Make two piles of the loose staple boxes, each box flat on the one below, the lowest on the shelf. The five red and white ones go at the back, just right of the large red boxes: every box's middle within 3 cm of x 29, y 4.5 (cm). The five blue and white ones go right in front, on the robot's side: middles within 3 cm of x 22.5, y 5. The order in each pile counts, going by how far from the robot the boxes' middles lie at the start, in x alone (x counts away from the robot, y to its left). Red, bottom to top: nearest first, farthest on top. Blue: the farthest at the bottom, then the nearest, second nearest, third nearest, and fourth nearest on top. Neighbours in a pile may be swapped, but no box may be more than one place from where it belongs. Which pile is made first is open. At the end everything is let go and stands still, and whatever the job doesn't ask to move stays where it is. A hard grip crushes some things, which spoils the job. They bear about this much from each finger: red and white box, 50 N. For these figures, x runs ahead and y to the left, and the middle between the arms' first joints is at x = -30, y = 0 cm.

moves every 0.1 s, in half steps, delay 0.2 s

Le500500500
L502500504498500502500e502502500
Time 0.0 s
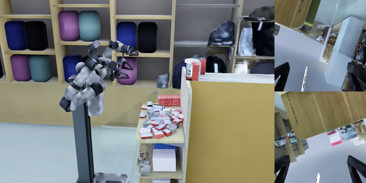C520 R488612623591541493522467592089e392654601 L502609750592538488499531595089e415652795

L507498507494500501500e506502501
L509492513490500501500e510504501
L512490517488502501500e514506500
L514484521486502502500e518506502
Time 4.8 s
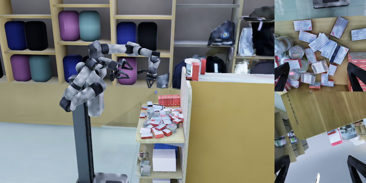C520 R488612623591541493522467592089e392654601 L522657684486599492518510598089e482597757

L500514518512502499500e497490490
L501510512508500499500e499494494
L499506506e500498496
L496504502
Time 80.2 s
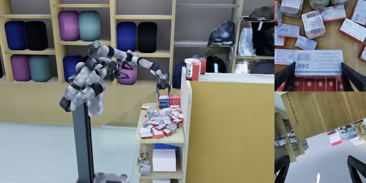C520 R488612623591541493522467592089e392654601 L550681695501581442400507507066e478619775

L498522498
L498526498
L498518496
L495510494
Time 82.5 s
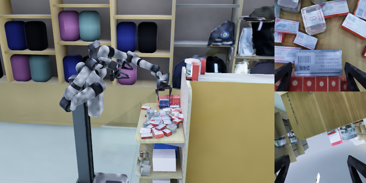C520 R488612623591541493522467592089e392654601 L551683695502582442401508508081e478619774

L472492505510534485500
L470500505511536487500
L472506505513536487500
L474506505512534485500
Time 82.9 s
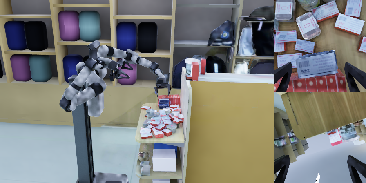C520 R488612623591541493522467592089e392654601 L547680695498585447406517530081e477616775

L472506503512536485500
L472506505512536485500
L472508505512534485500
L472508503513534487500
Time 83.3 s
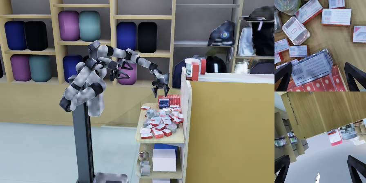C520 R488612623591541493522467592089e392654601 L542681695497589454419524553081e477615775

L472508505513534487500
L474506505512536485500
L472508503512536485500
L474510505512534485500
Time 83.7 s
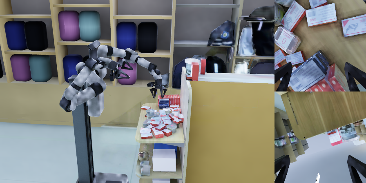C520 R488612623591541493522467592089e392654601 L538683694497592462437528572081e476613775

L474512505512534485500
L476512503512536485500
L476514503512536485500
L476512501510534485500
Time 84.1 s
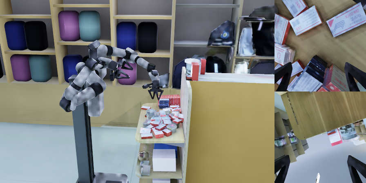C520 R488612623591541493522467592089e392654601 L533686695499596471459526587081e476613775

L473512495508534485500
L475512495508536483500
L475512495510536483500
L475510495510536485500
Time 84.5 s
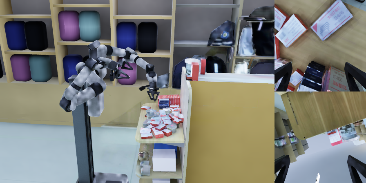C520 R488612623591541493522467592089e392654601 L529689696504597478483522596081e476612775

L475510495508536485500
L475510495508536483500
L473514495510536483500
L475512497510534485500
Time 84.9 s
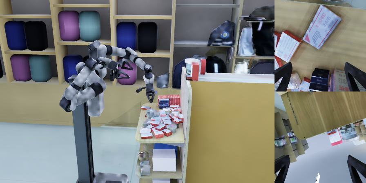C520 R488612623591541493522467592089e392654601 L524692696511598484510515598081e476611774

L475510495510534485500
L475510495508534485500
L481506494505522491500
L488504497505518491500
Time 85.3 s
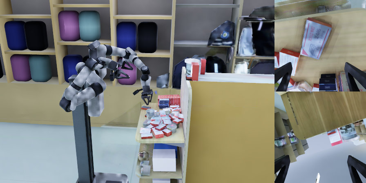C520 R488612623591541493522467592089e392654601 L520695695518598488533505594081e476611774

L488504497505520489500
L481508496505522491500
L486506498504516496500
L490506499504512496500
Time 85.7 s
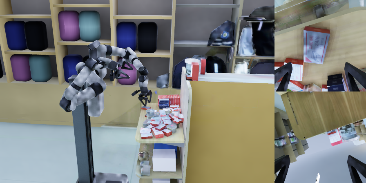C520 R488612623591541493522467592089e392654601 L518696695523597489545500589081e476611773

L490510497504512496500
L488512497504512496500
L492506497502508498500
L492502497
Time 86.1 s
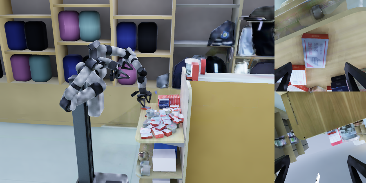C520 R488612623591541493522467592089e392654601 L517697695526596490551495586081e476612773

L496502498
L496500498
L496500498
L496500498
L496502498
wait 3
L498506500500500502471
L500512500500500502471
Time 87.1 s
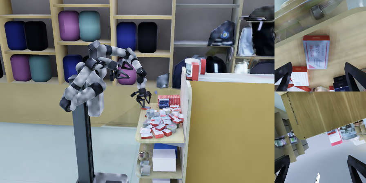C520 R488612623591541493522467592089e392654601 L516698695526596490553495585081e477612773

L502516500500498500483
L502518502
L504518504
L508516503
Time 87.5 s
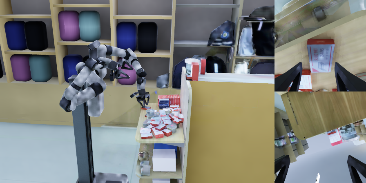C520 R488612623591541493522467592089e392654601 L515700694525596489554496584051e477613773

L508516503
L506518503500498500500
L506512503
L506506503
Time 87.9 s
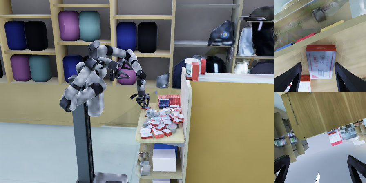C520 R488612623591541493522467592089e392654601 L515703694525596489554496584051e477615772

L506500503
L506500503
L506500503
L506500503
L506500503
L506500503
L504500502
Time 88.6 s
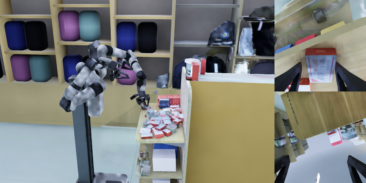C520 R488612623591541493522467592089e392654601 L515704694525596489553496585051e478616772

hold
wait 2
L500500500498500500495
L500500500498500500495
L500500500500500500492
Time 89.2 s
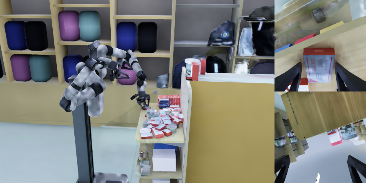C520 R488612623591541493522467592089e392654601 L516704694525596489553496585050e478616772

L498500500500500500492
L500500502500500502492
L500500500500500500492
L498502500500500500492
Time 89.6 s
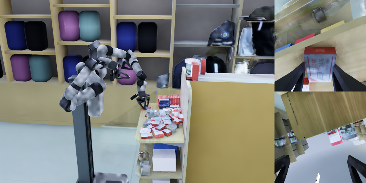C520 R488612623591541493522467592089e392654601 L516704694525596489553496585038e478616772

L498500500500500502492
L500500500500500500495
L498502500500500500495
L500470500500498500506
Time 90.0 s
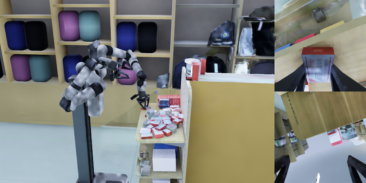C520 R488612623591541493522467592089e392654601 L516704694525596489553496585035e478615772

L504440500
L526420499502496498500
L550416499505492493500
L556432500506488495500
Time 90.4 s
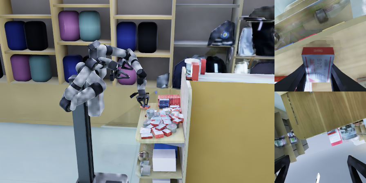C520 R488612623591541493522467592089e392654601 L516696693523597488552498585035e477612772

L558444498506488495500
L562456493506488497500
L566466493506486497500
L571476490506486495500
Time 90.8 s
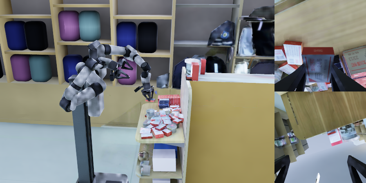C520 R488612623591541493522467592089e392654601 L527685694525597493544495590035e479606768

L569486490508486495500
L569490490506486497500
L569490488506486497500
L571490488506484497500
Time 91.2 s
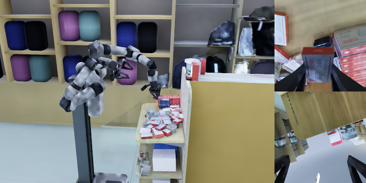C520 R488612623591541493522467592089e392654601 L542682693528596499533491594035e483607760

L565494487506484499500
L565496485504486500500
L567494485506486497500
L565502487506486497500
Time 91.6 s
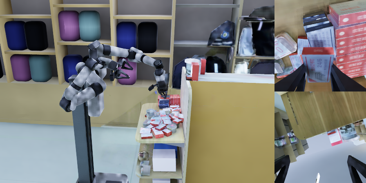C520 R488612623591541493522467592089e392654601 L556680691528596505522489597035e488609749

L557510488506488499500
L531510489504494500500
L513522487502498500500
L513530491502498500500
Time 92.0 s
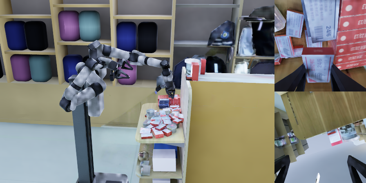C520 R488612623591541493522467592089e392654601 L568680691529595511512485598035e491612737

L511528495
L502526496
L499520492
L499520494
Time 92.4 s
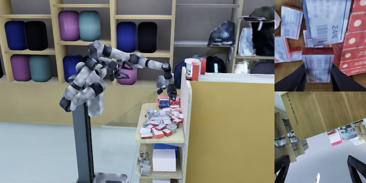C520 R488612623591541493522467592089e392654601 L570686690529595513511483598035e492615733

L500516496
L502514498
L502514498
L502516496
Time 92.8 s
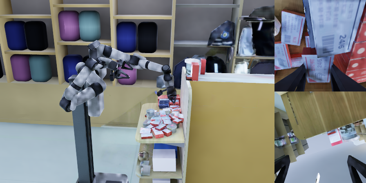C520 R488612623591541493522467592089e392654601 L570689690529595513511483598035e492617732

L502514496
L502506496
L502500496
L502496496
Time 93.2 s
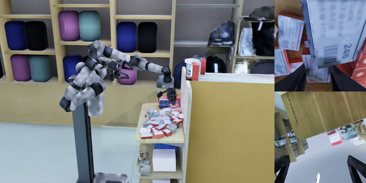C520 R488612623591541493522467592089e392654601 L569692690528595513512483598035e492618732

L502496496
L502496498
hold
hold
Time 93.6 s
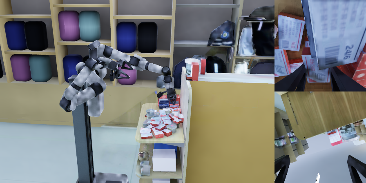C520 R488612623591541493522467592089e392654601 L570692690529595513511483598035e492619732

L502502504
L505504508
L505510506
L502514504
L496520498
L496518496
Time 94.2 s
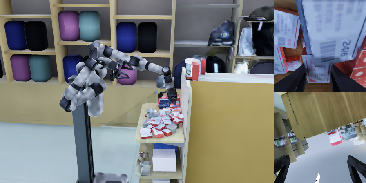C520 R488612623591541493522467592089e392654601 L571693691530595513511484598035e492619732

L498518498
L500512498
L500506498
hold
